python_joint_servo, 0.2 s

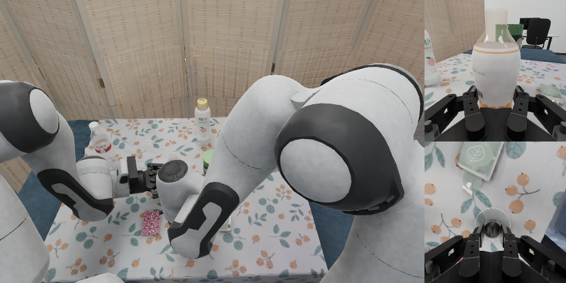R joints 16 14 28 -150 -20 161 93, 292 68 38, 1 0 -100, -97 -25 -1, 27. L joints 25 30 -15 -136 -87 110 120, 476 94 93, 23 -95 -21, -97 -24 0, 51. Camera -82 3 832, 70 -5 -71, -7 -100 0
right.servo_j([0.279, 0.241, 0.482, -2.613, -0.351, 2.813, 1.615])
right.gripper.move(0.027)
left.servo_j([0.428, 0.518, -0.270, -2.379, -1.527, 1.913, 2.086])
left.gripper.move(0.051)

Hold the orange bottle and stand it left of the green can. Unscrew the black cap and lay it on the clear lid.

right.servo_j([0.277, 0.242, 0.485, -2.608, -0.344, 2.802, 1.616])
right.gripper.move(0.067)
left.servo_j([0.428, 0.518, -0.270, -2.379, -1.527, 1.913, 2.085])
left.gripper.move(0.085)
